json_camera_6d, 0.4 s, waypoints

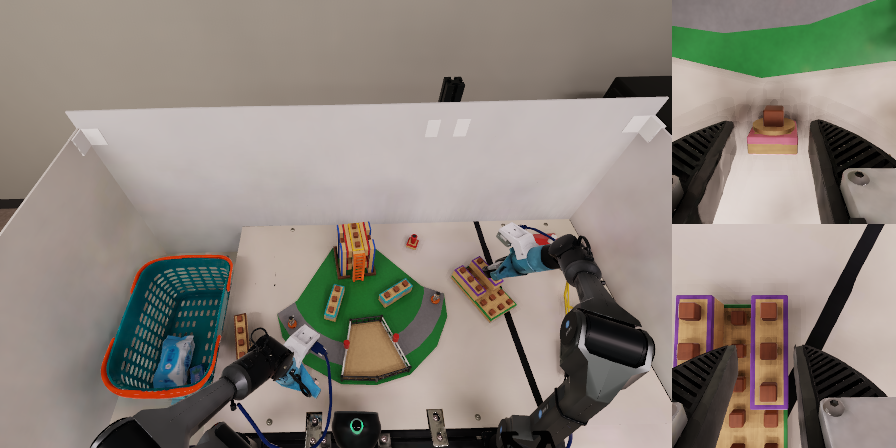R 435 117 952, -22 23 95, 87 -38 30, 37. L -96 368 834, 9 53 85, 82 44 -36, 48. Camera 905, -1 -63 -78
{"right": {"position": [0.435, 0.117, 0.952], "rotation": [-0.434, -0.893, 0.117, 0.873, -0.384, 0.301], "gripper": 0.037}, "left": {"position": [-0.096, 0.368, 0.834], "rotation": [0.562, -0.729, 0.390, 0.822, 0.438, -0.364], "gripper": 0.048}}

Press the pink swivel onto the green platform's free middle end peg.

{"right": {"position": [0.435, 0.117, 0.952], "rotation": [-0.434, -0.893, 0.117, 0.873, -0.384, 0.301], "gripper": 0.037}, "left": {"position": [-0.097, 0.373, 0.840], "rotation": [0.564, -0.723, 0.399, 0.822, 0.441, -0.361], "gripper": 0.049}}
